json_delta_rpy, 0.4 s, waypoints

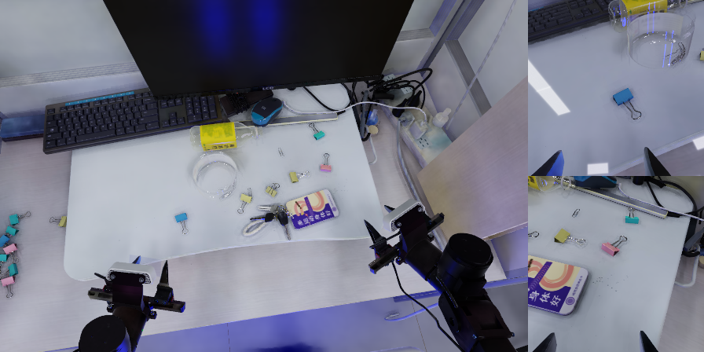R 318 -258 150, 83 37 -42, 44 -89 9, 51. L 287 200 145, 89 -23 -40, -27 -96 -4, 52. Camera 151 -3 814, 40 -5 -92, -13 -99 0

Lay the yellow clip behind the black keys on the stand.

{"right": {"position": {"x": 124.4, "y": -49.6, "z": -5.3}, "rotation": {"roll": -16.1, "pitch": 12.3, "yaw": 9.0}, "grip": 0.36}, "left": {"position": {"x": 70.1, "y": -125.9, "z": 1.8}, "rotation": {"roll": 6.9, "pitch": 18.1, "yaw": -13.4}, "grip": 0.39}}
